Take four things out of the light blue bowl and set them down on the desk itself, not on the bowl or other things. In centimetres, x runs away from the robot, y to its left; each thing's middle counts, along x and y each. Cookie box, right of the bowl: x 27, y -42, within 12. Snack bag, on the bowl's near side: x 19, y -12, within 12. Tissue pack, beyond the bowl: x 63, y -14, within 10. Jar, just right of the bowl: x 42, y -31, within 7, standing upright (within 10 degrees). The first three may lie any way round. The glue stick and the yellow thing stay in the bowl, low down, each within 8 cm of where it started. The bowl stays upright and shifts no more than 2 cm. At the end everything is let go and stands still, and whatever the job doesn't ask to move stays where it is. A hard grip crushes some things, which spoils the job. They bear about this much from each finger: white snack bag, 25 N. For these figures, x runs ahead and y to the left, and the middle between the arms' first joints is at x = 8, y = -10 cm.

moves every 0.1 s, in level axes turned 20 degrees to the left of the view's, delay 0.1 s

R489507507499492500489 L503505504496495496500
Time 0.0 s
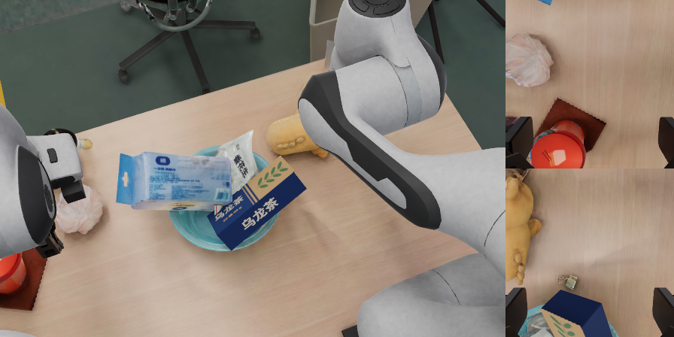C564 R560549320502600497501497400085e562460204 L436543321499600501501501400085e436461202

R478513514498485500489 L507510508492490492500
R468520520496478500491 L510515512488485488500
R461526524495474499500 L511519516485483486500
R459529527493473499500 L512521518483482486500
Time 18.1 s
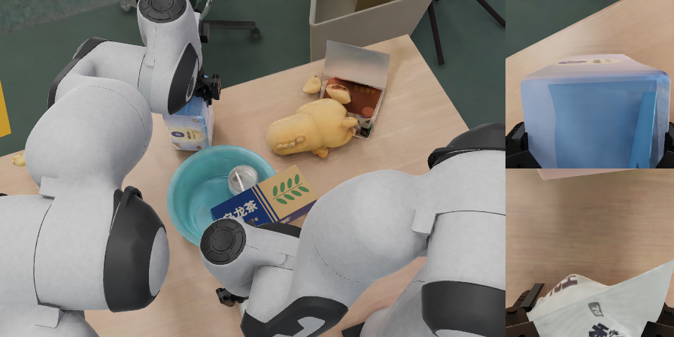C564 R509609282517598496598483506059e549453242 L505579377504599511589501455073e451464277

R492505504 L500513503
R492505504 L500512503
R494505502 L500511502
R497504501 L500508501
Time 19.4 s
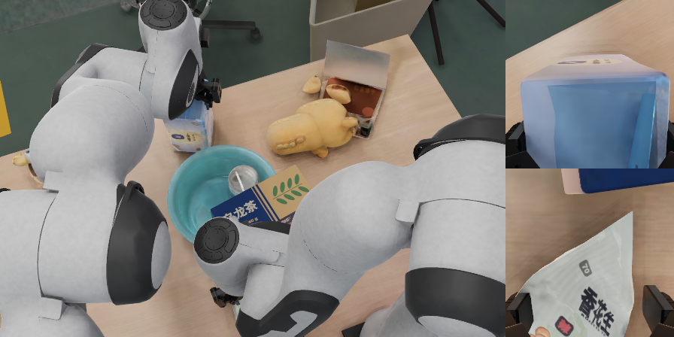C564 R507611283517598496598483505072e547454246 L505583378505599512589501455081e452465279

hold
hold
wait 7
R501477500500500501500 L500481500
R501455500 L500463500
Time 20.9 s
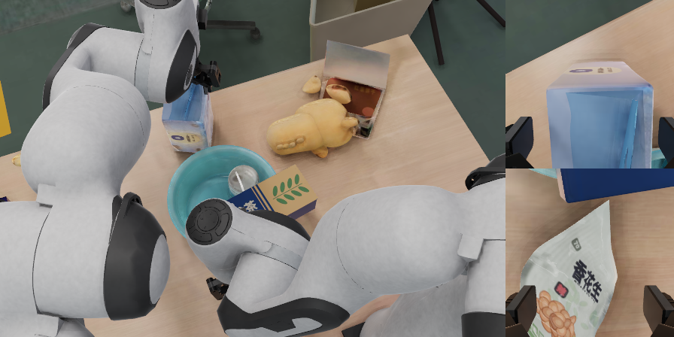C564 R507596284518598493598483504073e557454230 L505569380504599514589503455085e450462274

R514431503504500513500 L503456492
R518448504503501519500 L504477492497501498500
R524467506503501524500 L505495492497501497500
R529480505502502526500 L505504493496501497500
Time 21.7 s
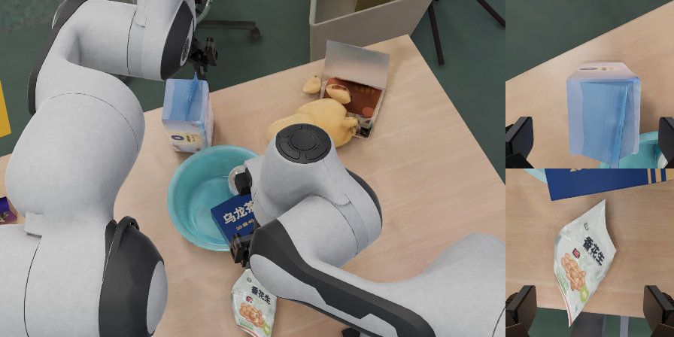C564 R514569286483598490599517500073e568472189 L504554379503599515590504457085e448459268

R551489531513506530500e236663520 L505505494497502498500
R552489535514507533500e273618564 L505505494497502498500
R553489538515507536500e319567597 L505505494497502498500
R553490539515507537500e368514620 L505505494497502498500
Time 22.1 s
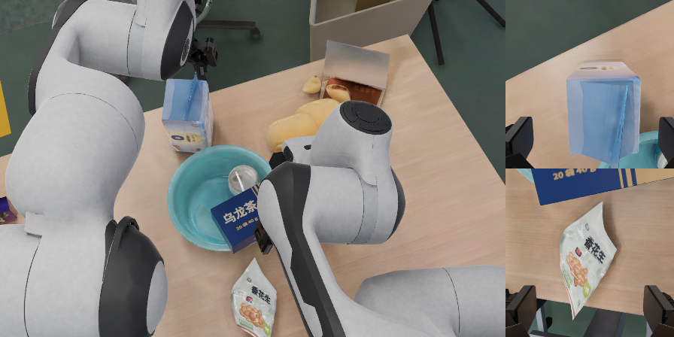C564 R522566289466593491594534495073e525493180 L504554379503599515590504457085e448459268

R551492537514507537500e420465631 L505505494497502498500
R546494534512507537500e471426631 L504505494497502498500
R537499529508506536500 L502504496498502499500
R525501525504504535500 L500503499
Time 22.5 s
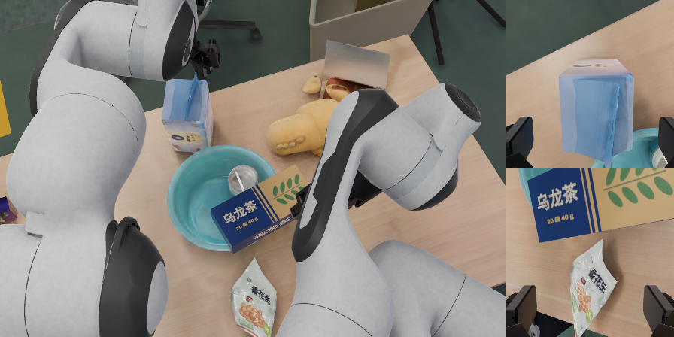C564 R538565297441580505580559495073e497495209 L505554378504599514590502456085e449459268

R516503525503502535500
R516505527503501533500
R520509527502501532500
R523512525502501531500
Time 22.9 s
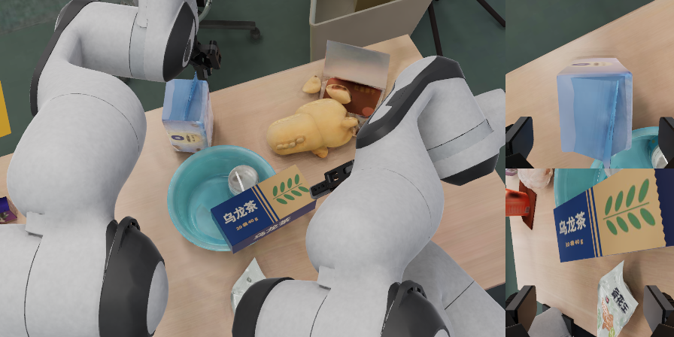C564 R545567303420559512559581494073e514469236 L505555378504599513590502456085e449459268

R525514523502500530500
R525515521503500530500
R521522519504500530500
R517528516504500528500
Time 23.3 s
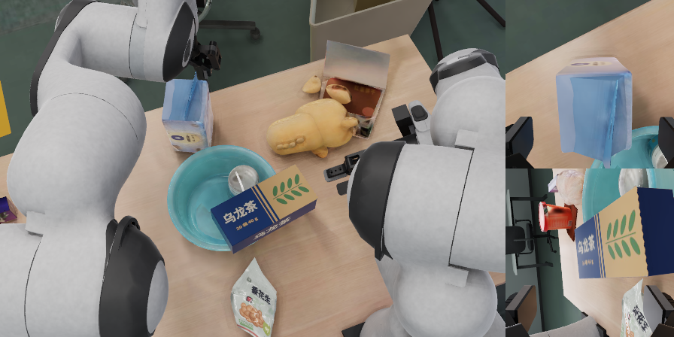C564 R552570309408537516536593494073e552455251 L505555377504599513589502455085e449459268

R511526512504500523500
R506526508503499519500
R503525503502499514500
R502524500502498510500
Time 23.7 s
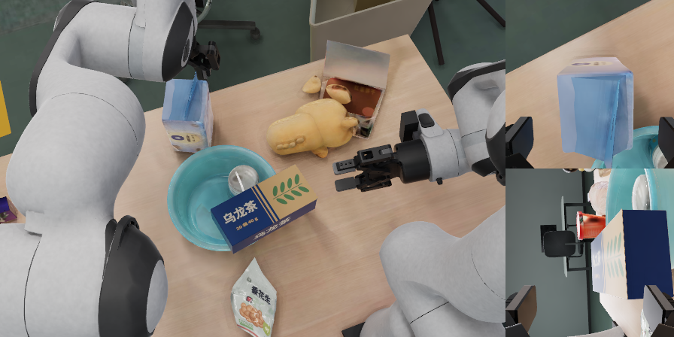C564 R555577313403515519514599496073e590460254 L505555378505599513589502455085e449459268

R501521498501498507500
R501519497501498505500
R501518496501498504500
R500519495501498503500
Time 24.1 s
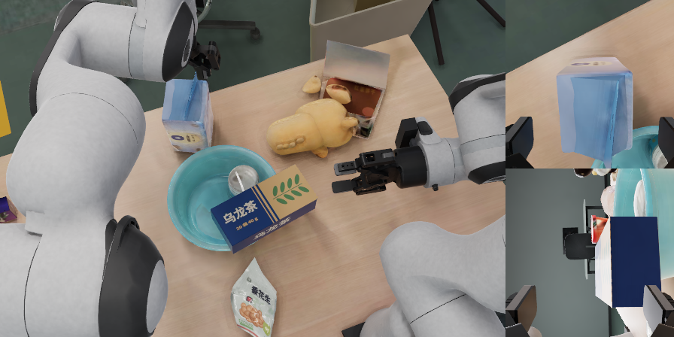C564 R555581314402505520505600497073e605468254 L505555378505599513589502455085e449459268

R499519495501497503500
R499520495501497503500
R498517495500497502500
R498515496500497501500
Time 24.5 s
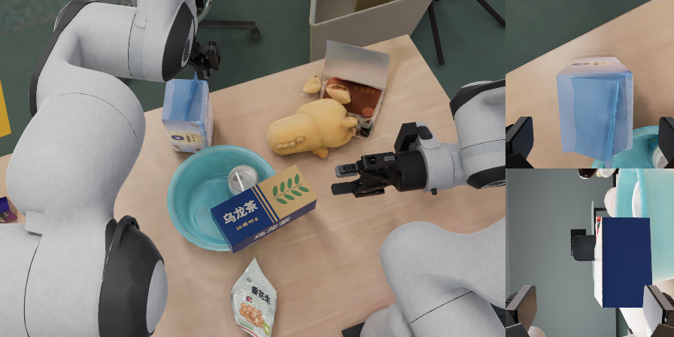C564 R556583314402502521501600498073e610471255 L505555378505599513589502455085e449459268

R498512495500497500500
R498511494500496499500
R498511494500496499500
R498510494500496498500
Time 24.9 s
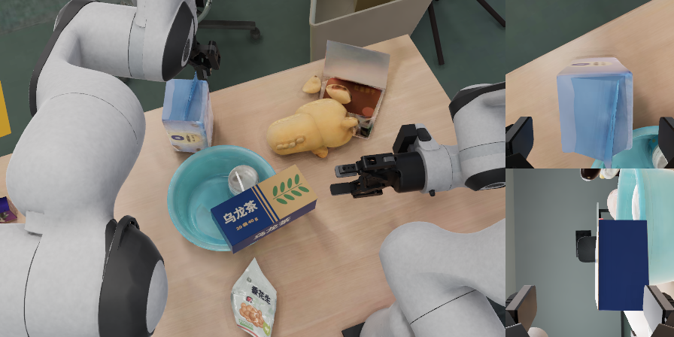C564 R556584315402500521499600498073e613474255 L505555378505599513589502455085e449459268

R498510494500496499500
R498510493500497499500
R498510493500497499500
R498510493500497499500
R498510493500497499500
R498510493500497499500
R498509495500497499500
R499506498
R500503500
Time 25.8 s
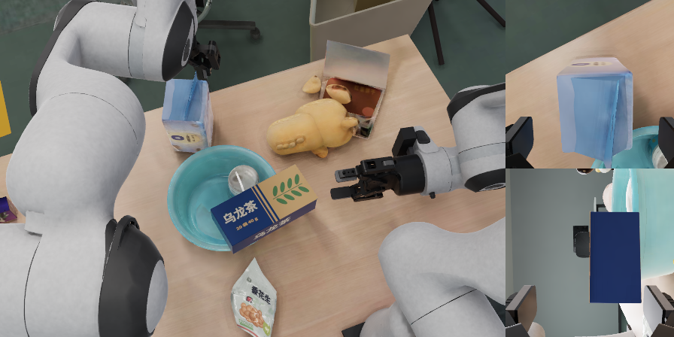C564 R555586313402501519500600498073e613474256 L505555378505599513589502455085e449459268

hold
hold
hold
hold
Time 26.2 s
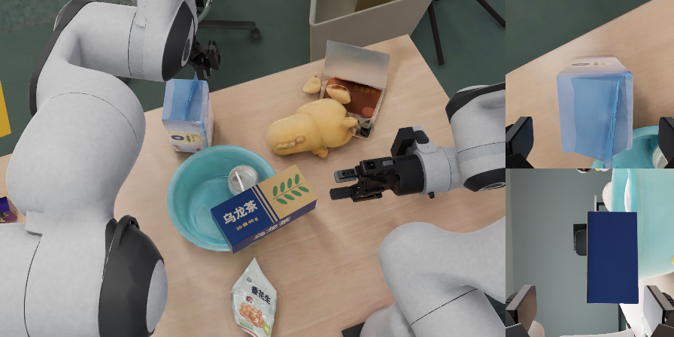C564 R555586313402500519500600498073e614475256 L505555378505599513589502455085e449459268

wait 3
R487507502499499500500 L505506487499505500495
R475514505499498501500 L509512473498511501495
R469516506499498502500 L510515468497513502495
R464513508 L511518459497516502500
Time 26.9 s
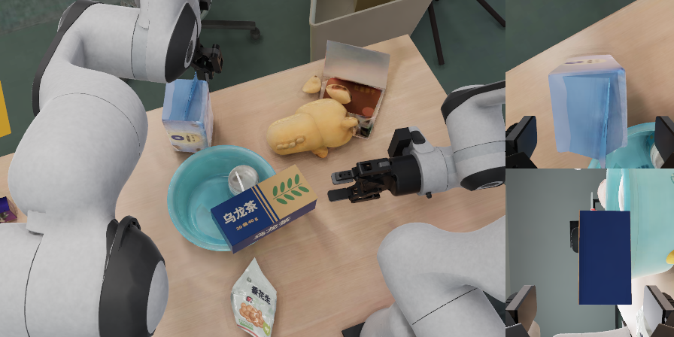C564 R553589313401502516502600497073e615476258 L507557375505599511587501450080e449459268

R464508509500501503500 L510518455498517502500
R470503510500503502500 L507514457499516502500
R471499510500504502500 L506513455499516502500
R471496509500504501500 L506512454500517502500
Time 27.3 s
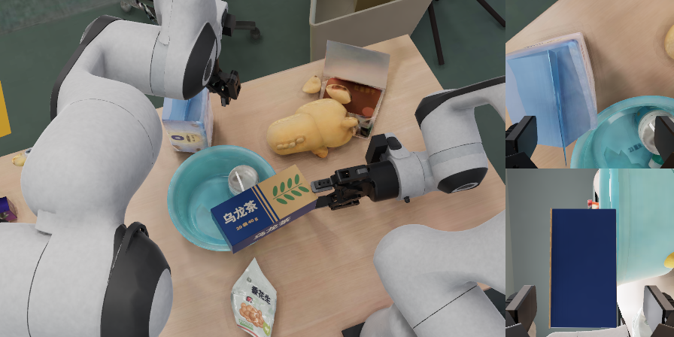C564 R544593314401500513500600497073e618481263 L512563365504600505578500437080e450459267

R473495508500504500500 L505511458501516501500
R480496505499504500500 L506512456501517501500
R487496504499504500500 L505512457501516501500
R493497503499504500500 L504512459501515501500
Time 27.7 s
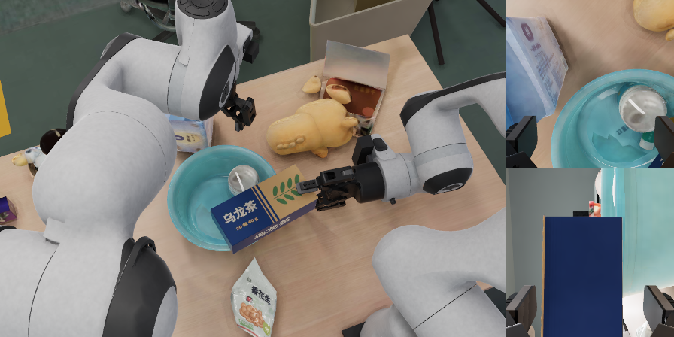C564 R538592316401500513499600497073e617482265 L515568354502600502567500426080e450458264

R495496503500504500500 L501507470501511500500
R496496503500504500500 L500505474502510500500
R496496503500504500500 L499504478502509500500
R496496503499504500500 L499504479502508500500
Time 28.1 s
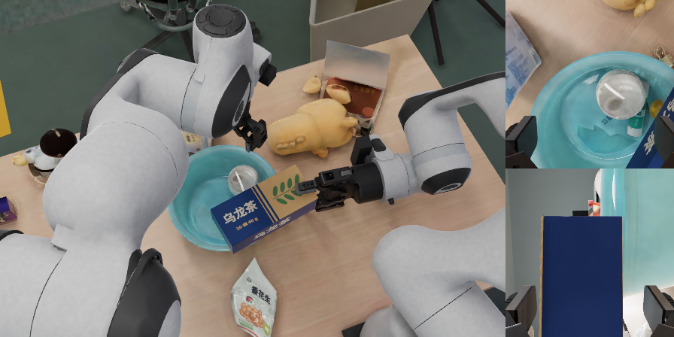C564 R537593316401500512500600497073e617482265 L518571346501600499558499419080e451457262

R496496503499504500500 L499503479502507500500
R496496503499504500500 L499502481503507500500
R496496503499504500500 L498501483503506499500
R496496503499504500500 L497501484503506499500
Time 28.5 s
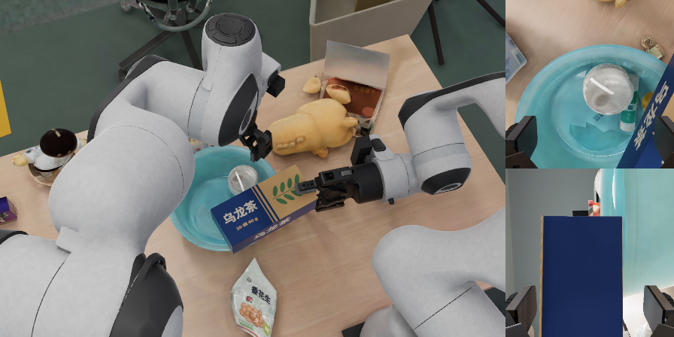C564 R537593316401500513499600497073e617482265 L519573342500600498553498415080e451457261

R496497502500504500500 L497501485503505499500
R497497500 L497501485503505499500
R499498499 L497500487503504499500
R501498499 L496499489503503499500
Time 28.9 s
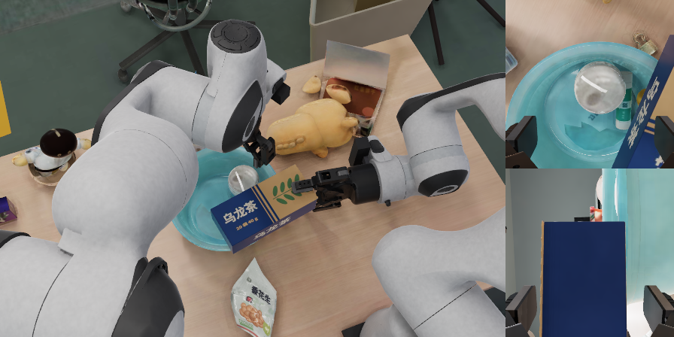C564 R536592317401499515499600497073e617482265 L520574339499600498549498413080e451457260

R502498500 L495498492503502499500
R502498500 L495497493503502499500
R502498500 L495497494503501499500
R502498499 L495497494503501499500
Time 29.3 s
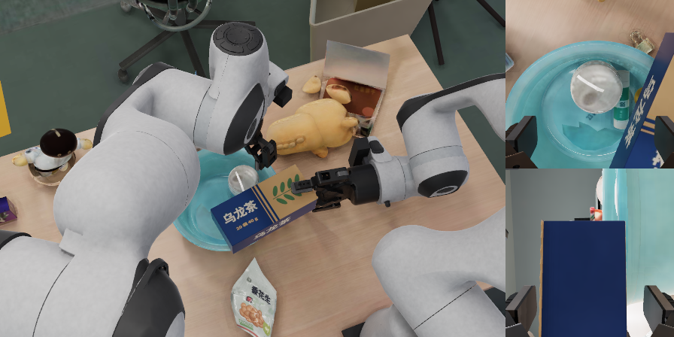C564 R536592317401499516499600497073e617482265 L520575338499600497548498412080e451457260

R502498499 L495497494503501499500
R502498499 L495497494503501499500
R501499499 L495497494503501499500
L495497494503501499500
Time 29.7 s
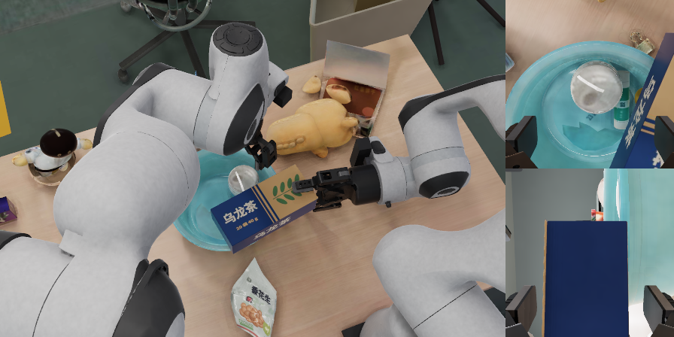C564 R536592317401499517499600497073e617482264 L520575338500600498548498412080e451457260

L495497494
L496498496
L498499499
hold
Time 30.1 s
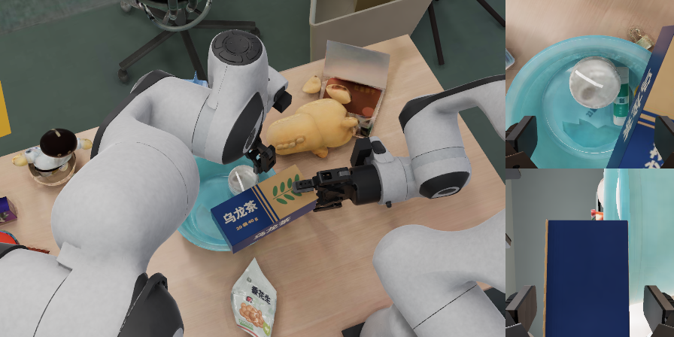C564 R536592317401499517499600497073e617481264 L519574337500600500548500412080e450456257

hold
hold
hold
hold
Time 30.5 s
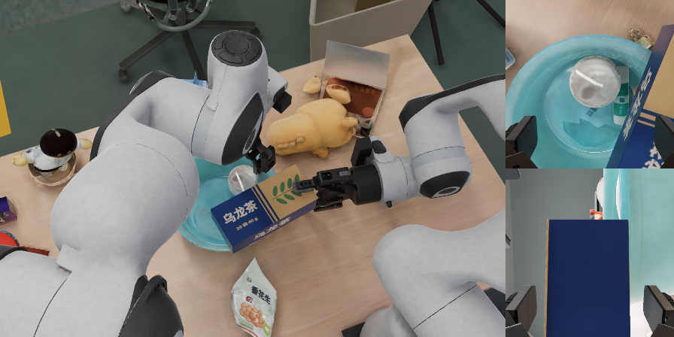C564 R536592317401500517499600497073e617481264 L519574337500600500548500412080e450456256

hold
hold
hold
hold
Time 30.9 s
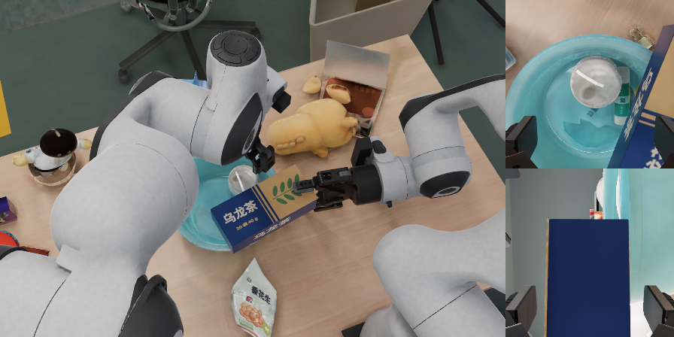C564 R536592316401500517499600497073e617481264 L519574337500600500548500412080e450456256

R499500500500499500460
R500500500500499500460
R500500500500499500460
R501500501500500500460
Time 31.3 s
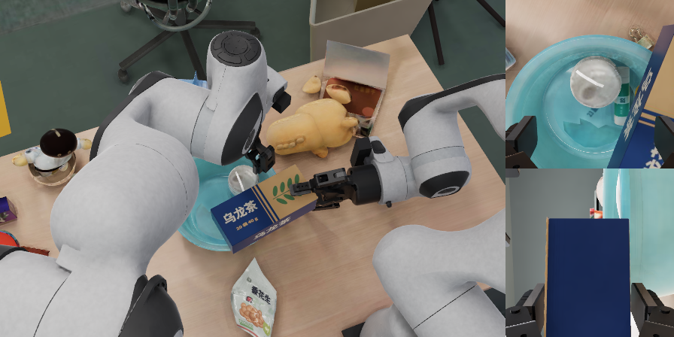C564 R536592316401500516499600497049e616481264 L519574337500600500547500412080e450456256

R501500501499500500460
R501501501499500500460
R501501501499500500461
R501501501499500500461
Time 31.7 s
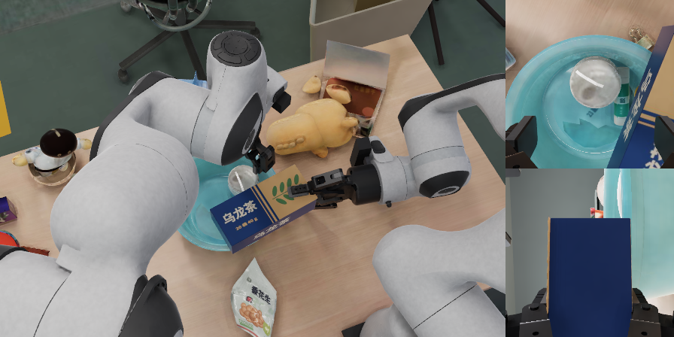C564 R536591316401500516499600497039e616480264 L519574337500600500547500412080e450456256

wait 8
R510488501
R518475501500499499490
R517476501
R528474495503498497490
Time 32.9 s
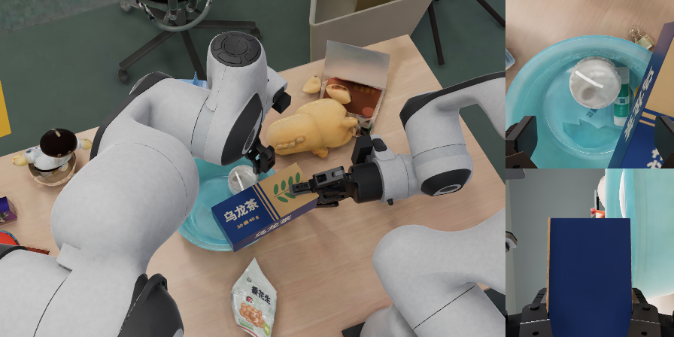C564 R538590317401500516500600496039e614478264 L519574337500600500547500412080e450456257

R535476489505496495490
R542476483507495494490
R534482483505495496490
R537484481505494495490
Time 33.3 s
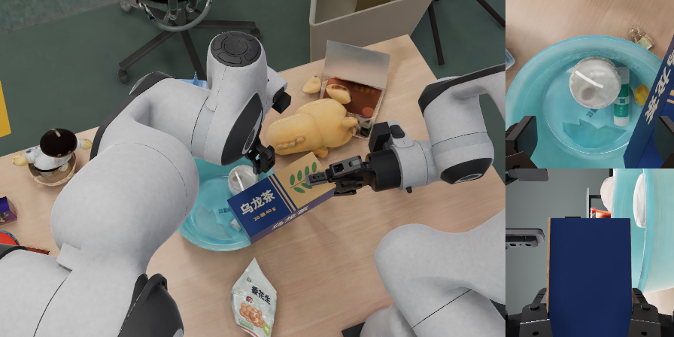C564 R546584316401505515505600501039e607471260 L519574337500600500547500412080e450456257

R538485479506493495490
R543483477507492494490
R534486481506494496490
R537486480507493495490
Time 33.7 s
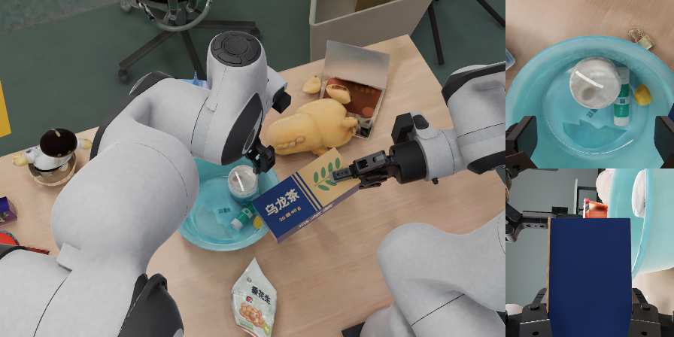C564 R557580313401511511512599505039e602466256 L519574337500600500547500412080e450456257

R538486478508492494490
R538487477509491494490
R532489480512490490490
R525492482514488487490
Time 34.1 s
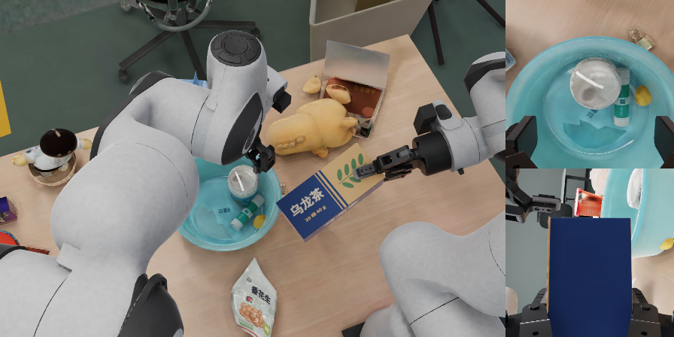C564 R567577310402518508518598512039e597463254 L519574337500600500547500412080e450456257

R519494483516486485490
R515494483516484483490
R515495483516483482490
R515496483516483481490
